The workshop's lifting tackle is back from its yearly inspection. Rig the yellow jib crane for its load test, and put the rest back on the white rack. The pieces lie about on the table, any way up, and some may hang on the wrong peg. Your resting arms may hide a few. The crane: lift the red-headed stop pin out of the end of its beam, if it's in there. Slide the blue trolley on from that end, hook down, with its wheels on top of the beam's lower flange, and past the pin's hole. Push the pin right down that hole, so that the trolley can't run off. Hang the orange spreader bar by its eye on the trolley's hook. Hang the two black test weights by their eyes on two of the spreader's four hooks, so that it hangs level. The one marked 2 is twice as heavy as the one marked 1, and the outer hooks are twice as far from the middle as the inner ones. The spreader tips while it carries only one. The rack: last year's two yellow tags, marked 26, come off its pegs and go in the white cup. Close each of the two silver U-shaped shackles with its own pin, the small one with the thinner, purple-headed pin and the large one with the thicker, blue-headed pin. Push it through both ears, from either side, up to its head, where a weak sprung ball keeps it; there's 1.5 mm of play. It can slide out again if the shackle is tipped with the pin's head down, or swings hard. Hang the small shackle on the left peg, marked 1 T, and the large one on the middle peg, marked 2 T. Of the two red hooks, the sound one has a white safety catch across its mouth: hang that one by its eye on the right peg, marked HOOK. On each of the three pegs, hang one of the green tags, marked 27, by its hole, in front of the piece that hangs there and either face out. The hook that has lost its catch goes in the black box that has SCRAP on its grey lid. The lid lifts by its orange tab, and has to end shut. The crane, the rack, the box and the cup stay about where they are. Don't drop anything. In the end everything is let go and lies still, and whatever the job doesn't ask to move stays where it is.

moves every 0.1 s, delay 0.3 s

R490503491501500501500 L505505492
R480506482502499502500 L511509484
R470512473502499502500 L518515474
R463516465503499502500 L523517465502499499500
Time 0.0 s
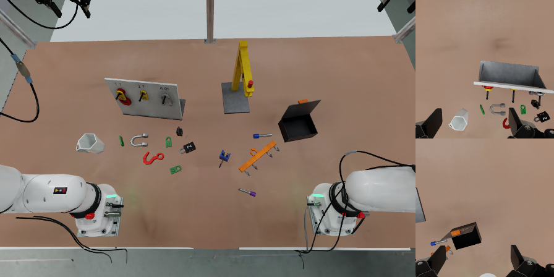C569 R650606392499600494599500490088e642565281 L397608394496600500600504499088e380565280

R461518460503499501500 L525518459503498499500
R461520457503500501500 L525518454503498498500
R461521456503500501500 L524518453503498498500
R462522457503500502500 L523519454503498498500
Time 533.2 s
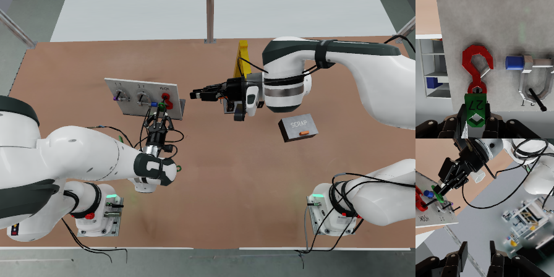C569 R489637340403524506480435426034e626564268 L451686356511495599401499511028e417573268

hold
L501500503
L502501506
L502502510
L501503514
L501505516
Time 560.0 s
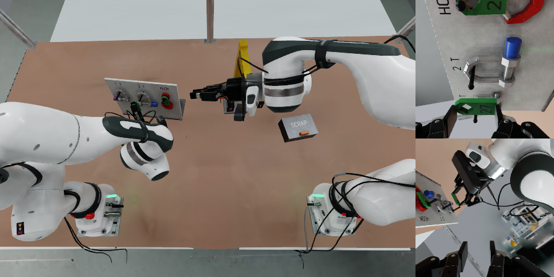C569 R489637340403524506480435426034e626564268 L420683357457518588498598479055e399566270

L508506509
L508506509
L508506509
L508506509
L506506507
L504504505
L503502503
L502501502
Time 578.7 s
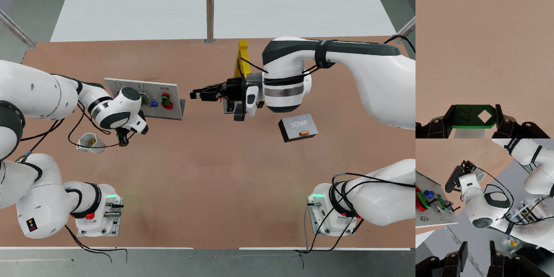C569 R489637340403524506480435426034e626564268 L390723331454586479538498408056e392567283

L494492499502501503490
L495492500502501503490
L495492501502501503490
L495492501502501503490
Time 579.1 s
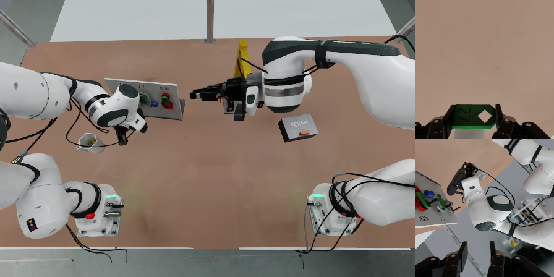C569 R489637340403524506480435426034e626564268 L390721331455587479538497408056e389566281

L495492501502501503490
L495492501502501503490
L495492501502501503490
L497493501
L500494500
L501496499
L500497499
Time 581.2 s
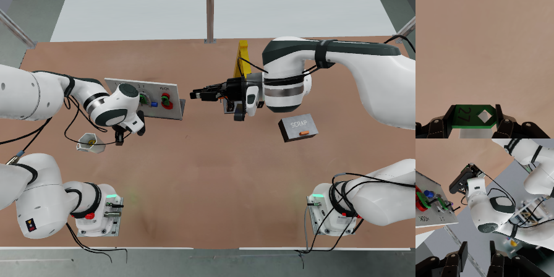C569 R489637340403524506480435426034e626564268 L389718329453586478521487403056e385565279

L521496489480518490490
L522498488480518490490
L522499488480518491490
L522501488480518491490
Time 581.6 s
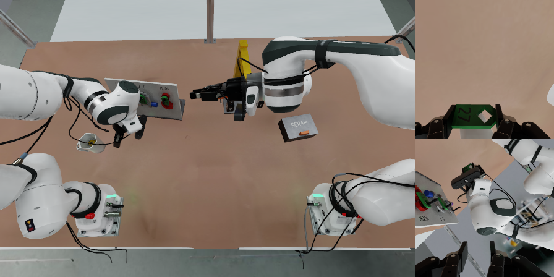C569 R489637340403524506480435426034e626564268 L393716325456584470498465406056e385565279

L522502488480518492490
L521504489480518492490
L521506490480519492490
L521508490480519492490
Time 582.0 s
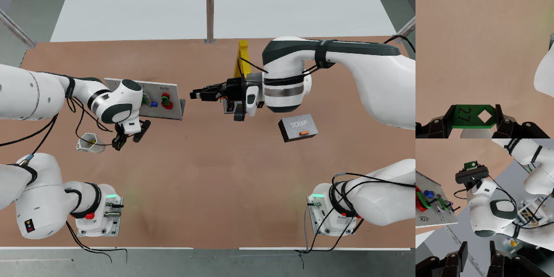C569 R489637340403524506480435426034e626564268 L397714320457583463479451415056e386565278

L521510489480519493490
L521510489480519493490
L521511489480519493490
L521511489480519492490
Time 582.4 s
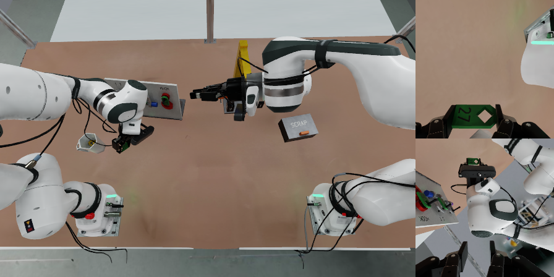C569 R489637340403524506480435426034e626564268 L402713314457579456457439434056e390566279

L522512488480518492490
L522512487479518492490
L522512487479518492490
L522513487479518492490
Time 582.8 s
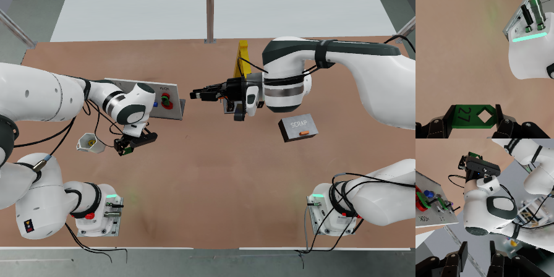C569 R489637340403524506480435426034e626564268 L405713310453574452440433456056e396567280

L522514487479518491490
L521514487479518491490
L521514486479518491490
L521514486479517491490
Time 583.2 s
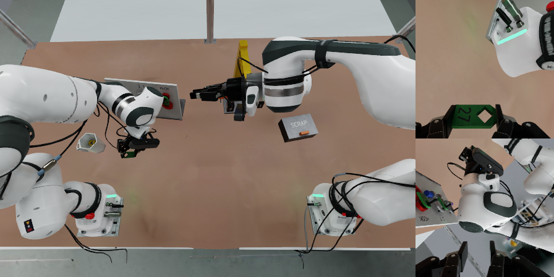C569 R489637340403524506480435426034e626564268 L409713306448569449429432481056e401569281

L521515486478517491490
L520515486478517491490
L520516486478517491490
L519516486478517491490
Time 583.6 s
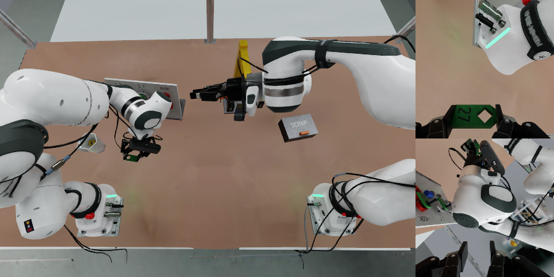C569 R489637340403524506480435426034e626564268 L411713302444565448423437504056e406571282

L519516485477517491490
L518516485477516490490
L518516485477516490490
L516516486478515491490
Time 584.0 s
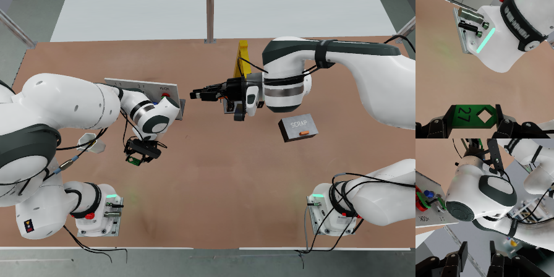C569 R489637340403524506480435426034e626564268 L414714299437560450422447534056e411573282

L515515487479513492490e519518519
L514515488480512492490e516517521
L512515490481512492490
L509515493481514493490
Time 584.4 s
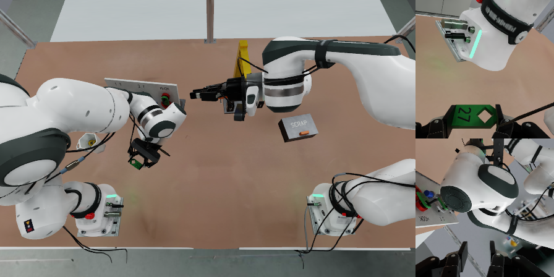C569 R489637340403524506480435426034e626564268 L417714296433556452427461556056e414575283

L507514494481515493490
L508514492480516492490
L510515491478515491490
L511515490478513491490
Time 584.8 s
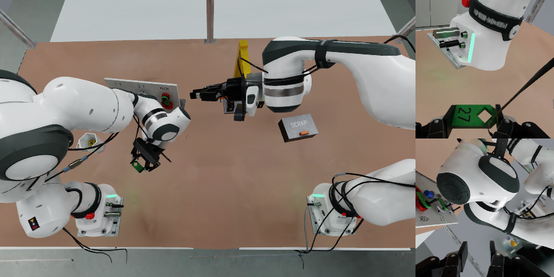C569 R489637340403524506480435426034e626564268 L418715294430554454433472569056e413576287

L513515489479510491490e479531563
L516515487482507493490
L517514486484504494490
L518512486487502495490e495524535
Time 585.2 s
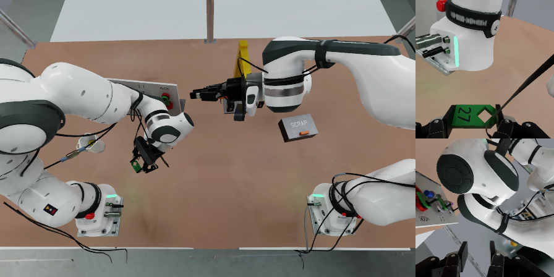C569 R489637340403524506480435426034e626564268 L416715294425552460445484582056e407578298

L518510487489502495490e497520528
L517509488490500495490
L517508488491499496490
L516508489491499496490
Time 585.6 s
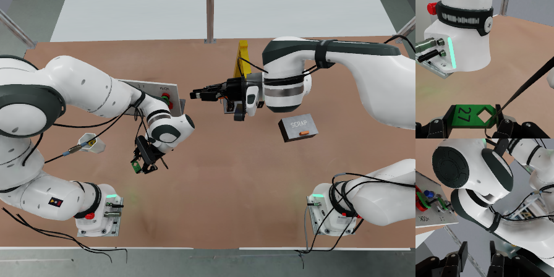C569 R489637340403524506480435426034e626564268 L416716294424551460449491586056e403581305

L516508488492499496490
L516508488492499496490
L516508488492499496490
L516509488492499496490
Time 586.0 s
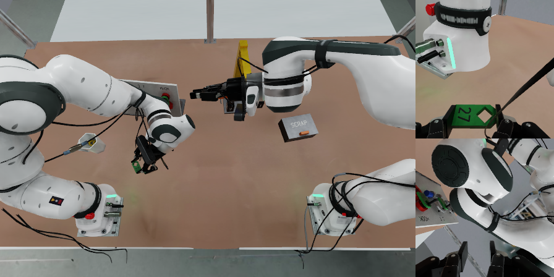C569 R489637340403524506480435426034e626564268 L416716294424551460450492586056e402582307

L516509488492499496490
L516508488492498496490
L516508488491498496490
L516508487491498496490
L500500500500500500490
hold
L502501498
L506502493497499497490
L508502491496499497490
L508503490496499497490e502501500
L508503490495499497490e502501500
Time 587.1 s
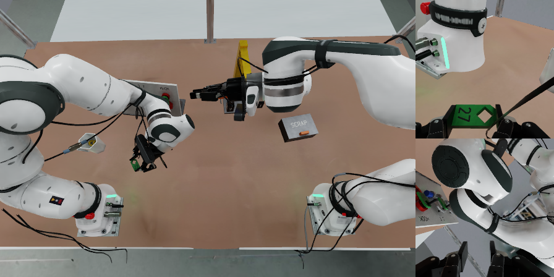C569 R489637340403524506480435426034e626564268 L414716297422550463451487586056e402582307

L508503490495499496490
L509503489495500496490
L510503488495500496490
L510503487494500496490
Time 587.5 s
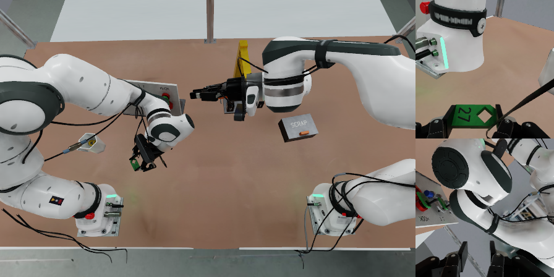C569 R489637340403524506480435426034e626564268 L414716297422550463451486586056e402582306

L510504487494500496490
L510504487494500496490
L509504487494499496490
L509504487494499496490
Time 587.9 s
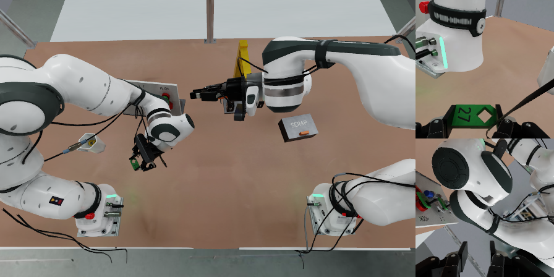C569 R489637340403524506480435426034e626564268 L414716297422550464451486586056e402582306

L509504487494499496490
L510504487494499496490
L510504487494500496490
L510504487494499496490
L509504487494499496490
L509504488494499496490
L509504488494499496490
L509504488494499496490
L512505485493498495490
L515506482491498494490
L519508479490497494490
L520509478490497494490e490517526
L521510479490497494490e487521532
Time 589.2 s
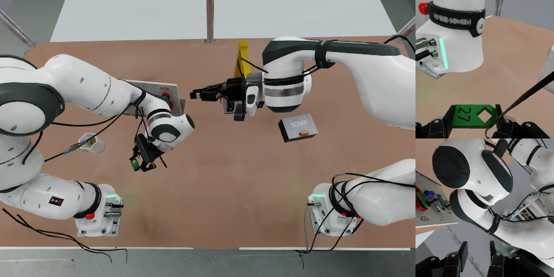C569 R489637340403524506480435426034e626564268 L414716297422550463451488587056e402582306

L519510481491496495490
L516511485492496496490
L515512488493496497490e484528537
L517511489493497496490e483530539
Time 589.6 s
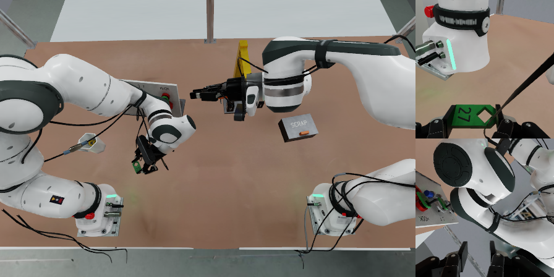C569 R489637340403524506480435426034e626564268 L418716293424551460451496587056e401583308

L519511489494497496490
L518509490493497497490
L517508492494497498490e481534537
L515506494495498498490e480534537
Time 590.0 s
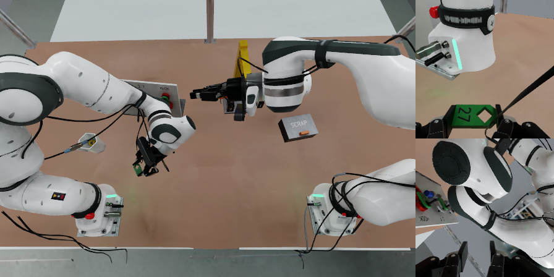C569 R489637340403524506480435426034e626564268 L419717290426552457450500587056e398586313

L515505495496497498490
L515505495496497498490
L514505496496497498490
L513504497497498498490
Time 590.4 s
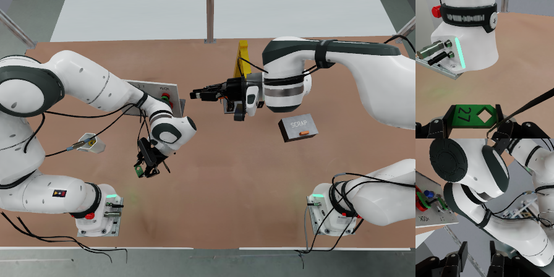C569 R489637340403524506480435426034e626564268 L420718289426551456450502587056e395589318

L513503497497498498490
L512502497497498498490
L512502497497498498490
L512502497497498498490
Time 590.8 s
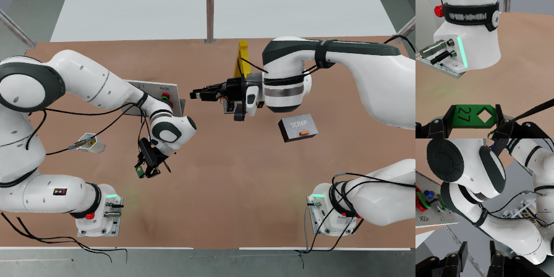C569 R489637340403524506480435426034e626564268 L420719289426551455449503586056e394592321

L512502497497498498490
L512502497497498498490
L510503497498498498490
L507504496
L503504495
L501503495
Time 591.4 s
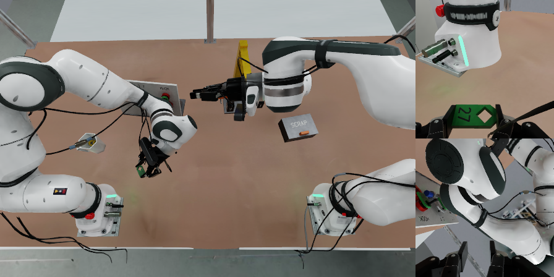C569 R489637340403524506480435426034e626564268 L422718289428552454449504586056e393593321

L501502496
L501501496
L501501497
L500501497
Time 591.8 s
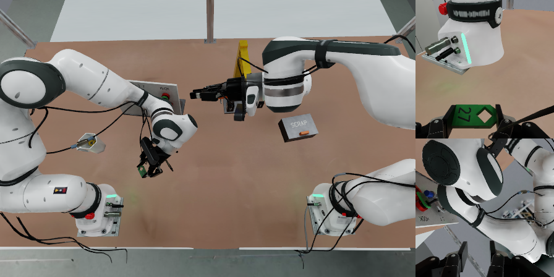C569 R489637340403524506480435426034e626564268 L423719289429551453447505585056e392594323

L500501497
L500501496
L500501496
L500501496
L500501496
L500501496
L500501497
L500501497
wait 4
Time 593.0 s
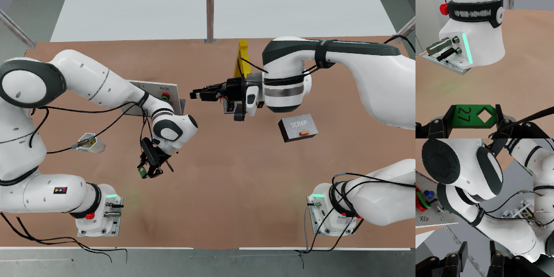C569 R489637340403524506480435426034e626564268 L423719288429551452448506585056e392595324

hold
L499505500
L500511500
L500518499e497525518
L501525498e497532522
L503525496
L504523495497498500490
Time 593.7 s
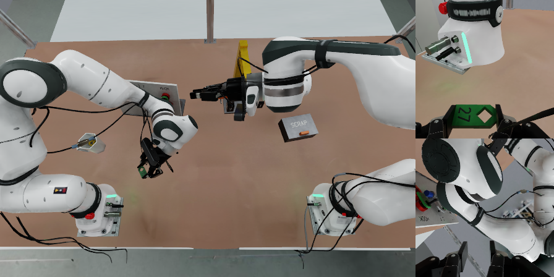C569 R489637340403524506480435426034e626564268 L423721289428552454449505586056e392597325

L503518497497498500490e493530519
L502514500e492525515
L502509500
L502505500
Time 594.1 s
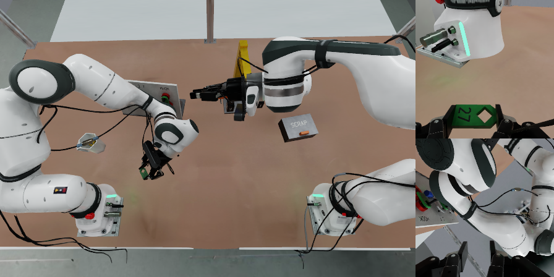C569 R489637340403524506480435426034e626564268 L423727288427551454449505586056e391604330

L501502500500499500514
L501501500500499499512e493507504
L501501500500499499512e493506504
L501501500500499499509
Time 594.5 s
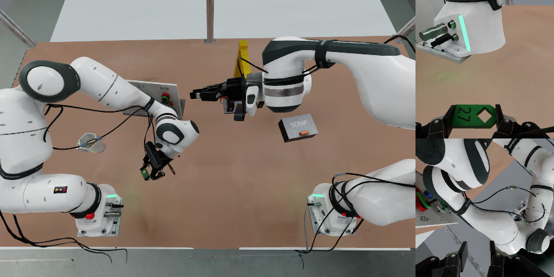C569 R489637340403524506480435426034e626564268 L423729288427550453449505586056e390608332

hold
hold
hold
hold
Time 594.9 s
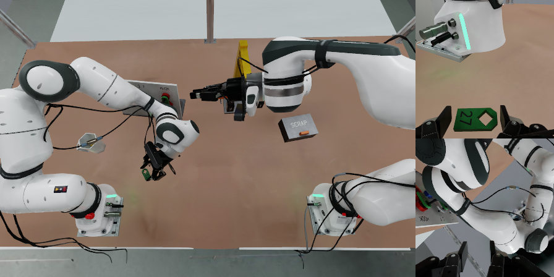C569 R489637340403524506480435426034e626564268 L424729288428551453448505586068e389609333

hold
hold
hold
L502498501
L506496504
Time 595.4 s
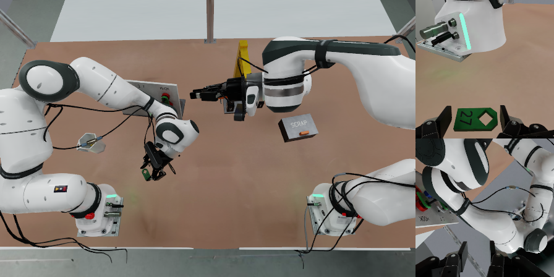C569 R489637340403524506480435426034e626564268 L423729288428551453448505585068e389610333

L514490509
L521485514e503507503
L523484514e504509503
L523485512
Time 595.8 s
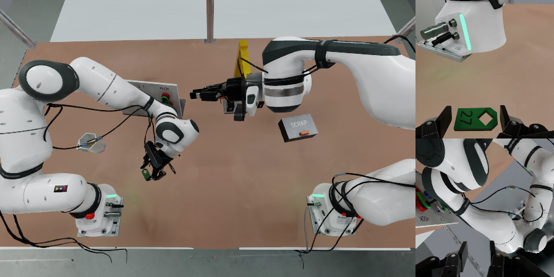C569 R489637340403524506480435426034e626564268 L424729288428551453448506585068e389610334

L516491506
L509496501
L504498497
L503499496
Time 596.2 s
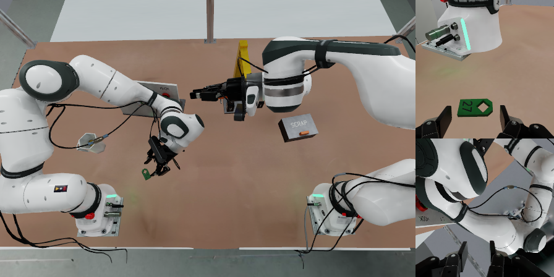C569 R489637340403524506480435426034e626564268 L430724294428552454449505586068e389611334

L502498497
L502498498
L502498498
L502498498
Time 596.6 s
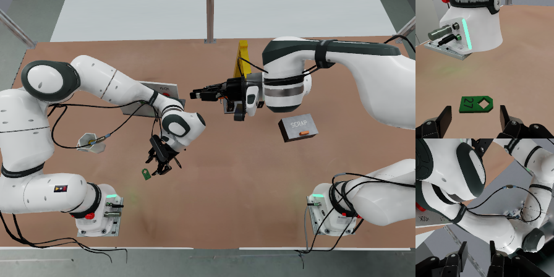C569 R489637340403524506480435426034e626564268 L431724293428552453448505585068e389612334

L502498498
L502498498
L502498498
L502498498
L501498498
L500498499
hold
